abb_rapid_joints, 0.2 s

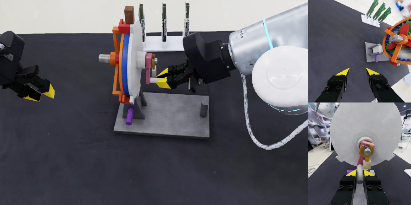R joints -1 -53 23 100 -15 70 -60, 665 -11 153, 13 86 -49, 99 -15 0, 14. L joints 23 -18 -14 106 30 44 1, 622 272 171, 18 -43 -89, -19 -90 40, 39. Camera 128 17 686, 66 0 -75, -4 -100 -3
T_ROB_R: MoveAbsJ [-0.8,-53.4,22.9,100.3,-15.2,69.8,-59.5], vmax, fine, tool0;
T_ROB_R: g_MoveTo 13.6;
T_ROB_L: MoveAbsJ [22.8,-17.6,-14.2,106.2,29.6,43.8,0.5], vmax, fine, tool0;
T_ROB_L: g_MoveTo 38.6;

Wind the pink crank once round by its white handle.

T_ROB_R: MoveAbsJ [-1.1,-54.0,23.2,99.1,-15.2,69.1,-59.9], vmax, fine, tool0;
T_ROB_R: g_MoveTo 0.0;
T_ROB_L: g_MoveTo 39.2;
